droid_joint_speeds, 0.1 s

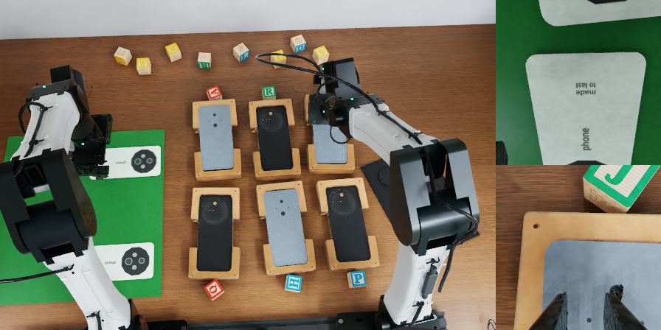R joints 10 118 77 -16 4 10, 491 -171 54, 53 3 -85, -1 -100 -4, 16. L joints 13 122 92 -60 1 -78, 389 337 49, -2 -1 -100, 100 2 -2, 91. Camera 17 32 916, 36 -2 -93, -4 -100 0

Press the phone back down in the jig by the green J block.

[-0.01, 0.08, -0.04, -0.01, -0.03, 0.00, 0.84, 0.00, 0.00, 0.00, 0.00, 0.00, 0.00, 0.11]
